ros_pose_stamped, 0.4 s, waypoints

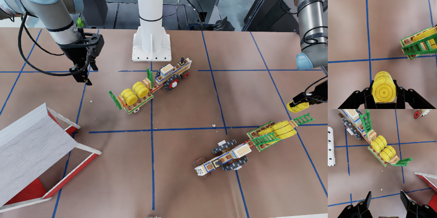R 419 -251 219, 12 5 -99, 99 -10 11, 84. L 537 727 119, 3 -4 -100, -7 -100 3, 61. Camera 803 5 700, -42 7 -90, 6 100 5
right_pose: {position: {x: 0.4194, y: -0.2512, z: 0.2192}, orientation: {x: 0.741, y: 0.669, z: 0.061, w: 0.020}}
right_gripper: {position: 0.0838}
left_pose: {position: {x: 0.5366, y: 0.7275, z: 0.1191}, orientation: {x: 0.999, y: -0.033, z: 0.016, w: 0.018}}
left_gripper: {position: 0.0608}

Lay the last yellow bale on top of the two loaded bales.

right_pose: {position: {x: 0.4095, y: -0.1349, z: 0.3056}, orientation: {x: 0.394, y: 0.901, z: 0.170, w: 0.058}}
right_gripper: {position: 0.0844}
left_pose: {position: {x: 0.5228, y: 0.6509, z: 0.2769}, orientation: {x: 0.979, y: -0.159, z: 0.094, w: 0.081}}
left_gripper: {position: 0.0510}
